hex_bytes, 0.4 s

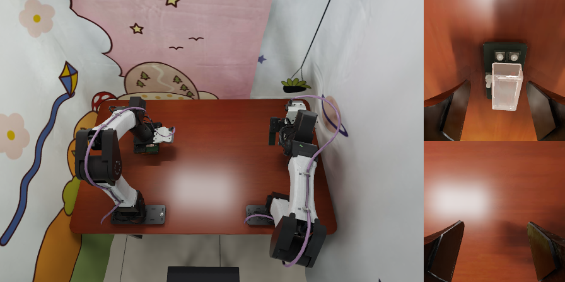R 251 825 445, 1 66 75, 100 0 -1, 82. L -292 940 467, 19 98 5, -2 5 -100, 72. Camera 970, -2 89 46, 100 2 0

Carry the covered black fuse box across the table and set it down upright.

8008008008008008000D782381958085A80B84E2B5
